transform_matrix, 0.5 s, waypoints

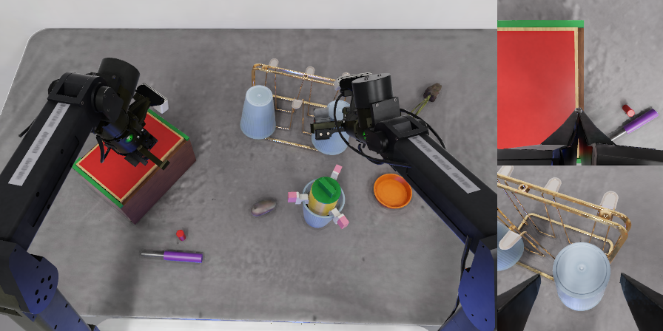R 466 -169 147, 64 17 -75, 17 -98 -8, 80. L 362 220 169, 13 -10 -99, -61 -79 0, 0. Camera 1 -6 864, 44 3 -90, 2 -100 -3
right matrix: 0.753 0.166 0.637 0.466 0.077 -0.983 0.166 -0.169 0.654 -0.076 -0.753 0.147; gripper: 0.080
left matrix: 0.780 -0.611 0.133 0.362 -0.602 -0.791 -0.104 0.220 0.169 0.001 -0.986 0.169; gripper: 0.000

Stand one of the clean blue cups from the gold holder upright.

right matrix: 0.748 0.160 0.644 0.481 0.075 -0.985 0.157 -0.165 0.659 -0.069 -0.749 0.133
left matrix: 0.780 -0.611 0.132 0.362 -0.602 -0.791 -0.105 0.220 0.169 0.003 -0.986 0.169
